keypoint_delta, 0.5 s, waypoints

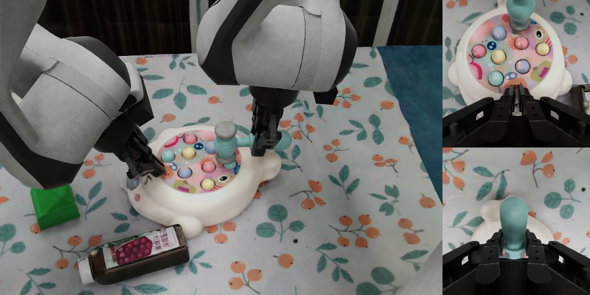R 61 645 602, -15 99 0, 6 1 -100, 26. L -110 674 571, 46 88 13, 28 0 -96, 6. Camera 746, 0 74 67, 100 0 0

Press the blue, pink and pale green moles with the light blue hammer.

R507518499501501472499500524 L503517506497502500497501500
